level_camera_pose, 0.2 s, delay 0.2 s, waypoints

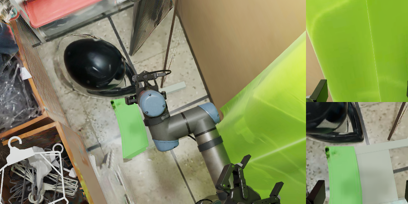R -33 1410 341, -11 94 31, 98 6 16, 88. L 247 855 41, 56 29 77, 77 16 -62, 88. Camera 1808, 0 98 22, 100 0 0
R492853335489594531598506516088 L562714260556529577577516438088

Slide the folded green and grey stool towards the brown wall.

R492859334491595530599505515088 L564715259558530576575515436088
